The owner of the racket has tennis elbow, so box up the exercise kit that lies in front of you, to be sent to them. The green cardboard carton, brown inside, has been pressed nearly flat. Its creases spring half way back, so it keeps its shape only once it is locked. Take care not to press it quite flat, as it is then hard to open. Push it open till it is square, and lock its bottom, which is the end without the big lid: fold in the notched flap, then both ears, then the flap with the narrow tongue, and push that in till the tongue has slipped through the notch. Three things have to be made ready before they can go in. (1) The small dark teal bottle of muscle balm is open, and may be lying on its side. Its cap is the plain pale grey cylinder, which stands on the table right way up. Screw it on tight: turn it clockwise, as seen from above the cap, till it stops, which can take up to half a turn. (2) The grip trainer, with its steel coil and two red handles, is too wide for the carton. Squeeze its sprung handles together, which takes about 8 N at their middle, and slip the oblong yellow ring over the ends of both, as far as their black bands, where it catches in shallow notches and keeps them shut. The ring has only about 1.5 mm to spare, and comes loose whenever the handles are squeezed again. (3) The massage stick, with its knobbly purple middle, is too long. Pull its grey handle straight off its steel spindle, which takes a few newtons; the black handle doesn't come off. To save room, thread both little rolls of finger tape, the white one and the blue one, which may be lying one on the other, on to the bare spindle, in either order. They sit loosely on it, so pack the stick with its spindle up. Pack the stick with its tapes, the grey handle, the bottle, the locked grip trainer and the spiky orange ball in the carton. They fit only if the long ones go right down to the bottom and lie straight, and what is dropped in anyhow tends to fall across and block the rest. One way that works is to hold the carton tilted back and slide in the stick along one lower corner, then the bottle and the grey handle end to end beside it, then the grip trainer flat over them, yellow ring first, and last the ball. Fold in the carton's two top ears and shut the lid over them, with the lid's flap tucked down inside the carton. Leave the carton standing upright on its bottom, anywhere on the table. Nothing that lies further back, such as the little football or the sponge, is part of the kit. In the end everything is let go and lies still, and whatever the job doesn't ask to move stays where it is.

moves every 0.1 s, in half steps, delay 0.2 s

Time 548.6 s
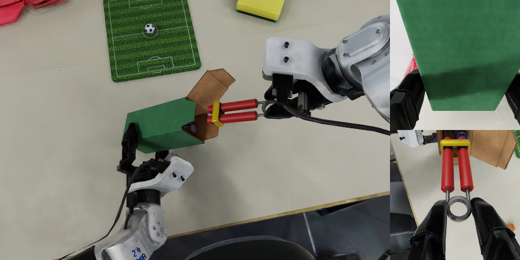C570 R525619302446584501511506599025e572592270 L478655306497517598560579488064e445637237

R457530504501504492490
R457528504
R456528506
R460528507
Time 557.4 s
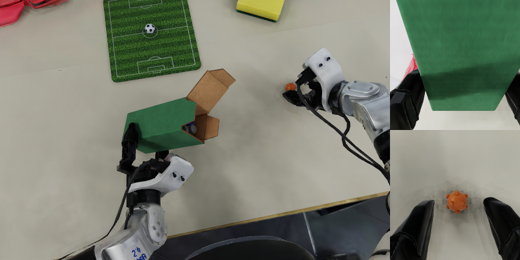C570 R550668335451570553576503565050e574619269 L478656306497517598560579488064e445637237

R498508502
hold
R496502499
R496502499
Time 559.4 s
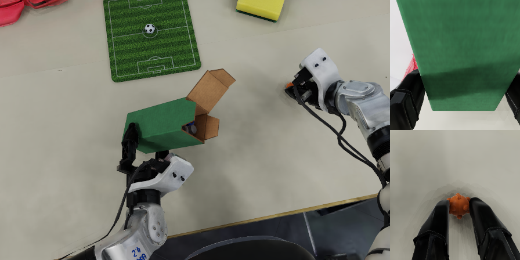C570 R549669336452570552575503566021e572620270 L478656306497517598560579488064e445637237

hold
hold
hold
hold
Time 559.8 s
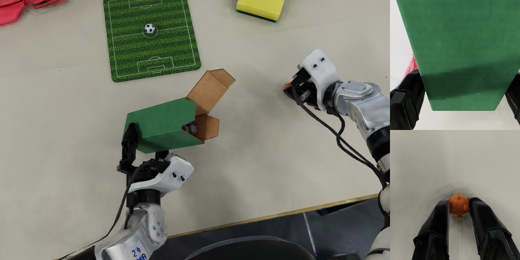C570 R549669336452570552575502567021e572620270 L478656306497517598560579488064e445637237

R494462491498496502490
R486420485499490504490
R456408465502478511490
R426416451505466515490
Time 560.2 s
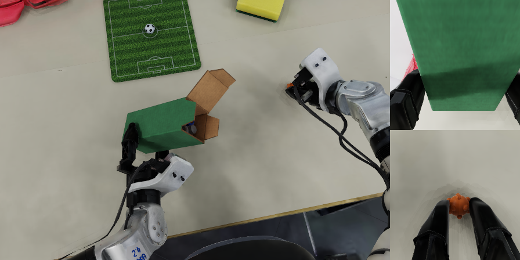C570 R550664335452571552574501567021e574617269 L478656306497517598560579488064e445637237

R414428439505460519490
R416430437505458519490
R418430438505460519490
R418430438507460518490
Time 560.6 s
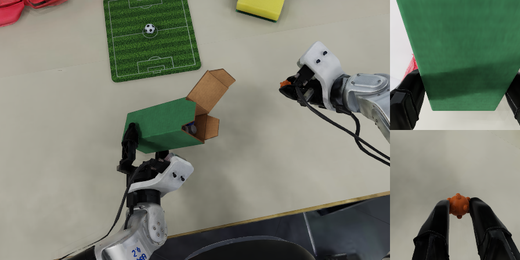C570 R539651326436565542558505581021e580611265 L478656306497517598560579488064e445637237

R420428438507460518490
R420424438507460518490
R422424439507460520490
R424426437507460518490
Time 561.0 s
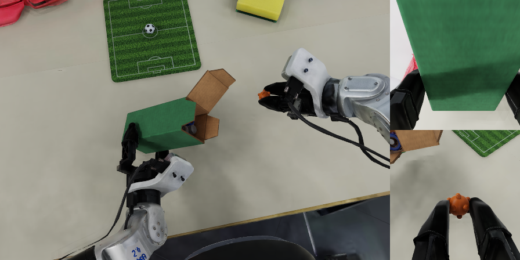C570 R525639315422557527537507593021e581607264 L478656306497517598560579488064e445637237

R439446454506470513490
R455466469502480511490
R467482482500488508490
R474486489501492506490
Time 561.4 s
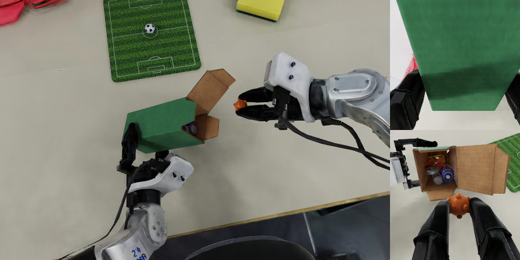C570 R515630307415551513518506598021e580606265 L478656306497517598560579488064e445637237

R477486492503494505490
R479486494503494505490
R479488492503494505490
R481488494501494504490
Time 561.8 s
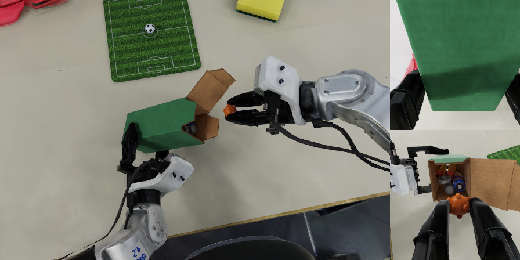C570 R512629305413549509514507599021e579606266 L478656306497517598560579488064e445637237

R483488493501494504490
R487490495
R492494499
R494492499
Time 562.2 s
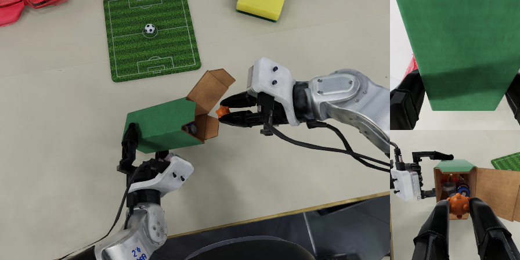C570 R509628304413548507511506599021e578607267 L478656306497517598560579488064e445637237

R494492501
R496494501
R496494501
R496494499
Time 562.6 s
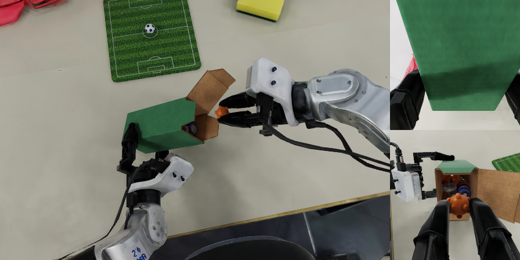C570 R509628304412548507511506599021e578607268 L478655306497517598560579488064e445637237

R496494499
R496494501
R496494501
R498494502
R496494501
R496494501
R498494502
R496494501
R496494499
R496494499
R496494501
R498494502
R498494502
R498494502
R496494501
R496494501
R498494502
R498494502
R471510503
R452522505
R458522508
R468520510
R468518510
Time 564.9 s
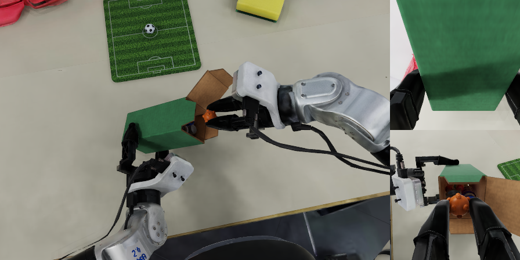C570 R503631303412547504509508599021e575610270 L478655306497517598560579488064e445637237

R466516508504502501490
R472512507
R479508506
R480506507
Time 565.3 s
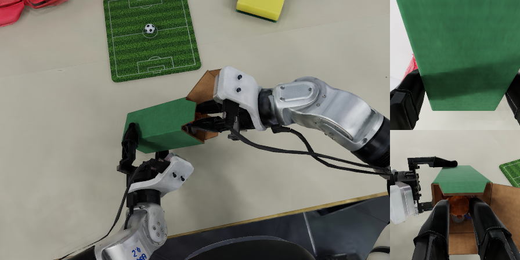C570 R498635304412547507511507599021e572612273 L478655306497517598560579488064e445637237

R482504507
R483504505
R483502505
R483502505
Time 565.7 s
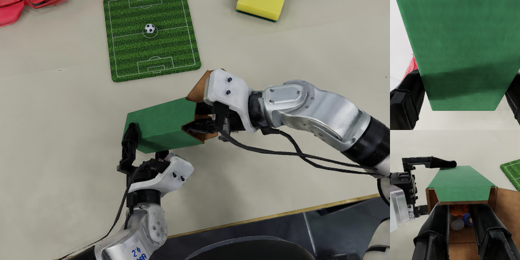C570 R495637305412547507511507599021e570614274 L478655306497517598560579488064e445637237

R487500504
R491494502
R493492503
R494492501
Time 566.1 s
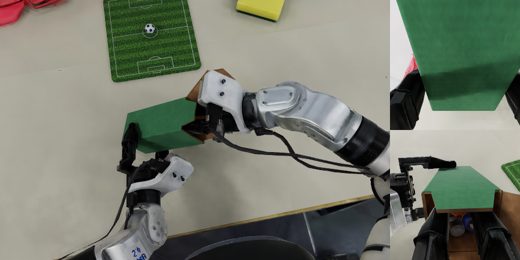C570 R494638305412547507512507599021e568615274 L478655306497517598560579488064e445637237

R494492501
R494492501
R494492501
R494492501
R494494501
R494492501
R496494501
R496494501
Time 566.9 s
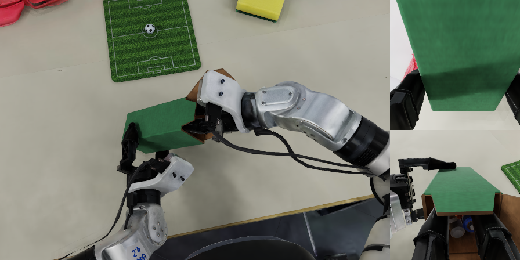C570 R493638305412547507511506599021e568615275 L478655306497517598560579488064e445637237

R498494502
R498494502
R496494501
R496494501
R498494502
R498494502
R498494502
R498494502
R498496502
R498496502
R498496502
R498496500
R498496500
R498498500500500500514
R498498500500500500508
hold
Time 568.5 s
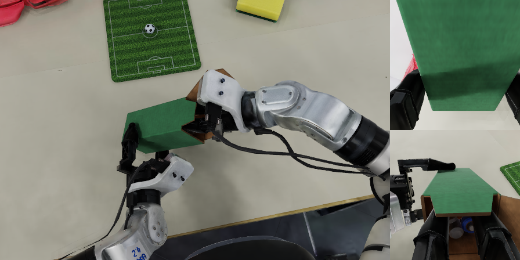C570 R493638305412547507511506599022e568615275 L478655306497517598560579488064e445637237

hold
hold
hold
hold
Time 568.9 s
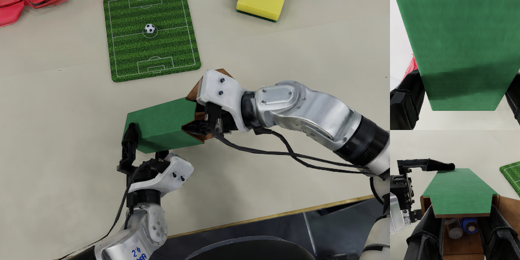C570 R493638305412547508512506599028e569614274 L478655306497517598560579488064e445637237

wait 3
R519484497
R539468497
R556468492499498496500
R555478488497498493500
R547486488498498491500
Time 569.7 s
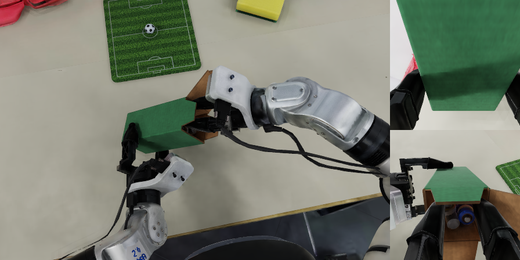C570 R498635305413548508512504599028e571612273 L478655306497517598560579488064e445637237

R539494489496498491500
R534502492496498491500
R530504493496500491500
R525506497498500491500
